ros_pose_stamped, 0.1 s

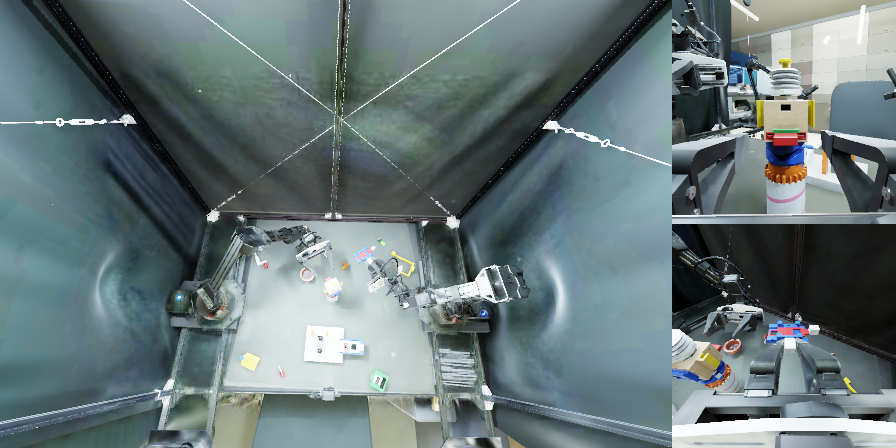R 142 -146 208, 80 54 -26, 56 -83 -2, 15. L 118 32 157, -86 -45 24, -47 88 -1, 63. Camera -196 16 1252, 43 -2 -90, 1 -100 3
right_pose: {position: {x: 0.1418, y: -0.1465, z: 0.2085}, orientation: {x: -0.761, y: -0.226, z: -0.579, w: 0.186}}
right_gripper: {position: 0.0151}
left_pose: {position: {x: 0.1179, y: 0.0318, z: 0.1575}, orientation: {x: 0.147, y: -0.597, z: 0.193, w: 0.765}}
left_gripper: {position: 0.0629}

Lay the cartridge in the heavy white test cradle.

right_pose: {position: {x: 0.1378, y: -0.1407, z: 0.2077}, orientation: {x: -0.754, y: -0.240, z: -0.582, w: 0.188}}
right_gripper: {position: 0.0000}
left_pose: {position: {x: 0.1153, y: 0.0321, z: 0.1573}, orientation: {x: 0.148, y: -0.594, z: 0.192, w: 0.767}}
left_gripper: {position: 0.0636}
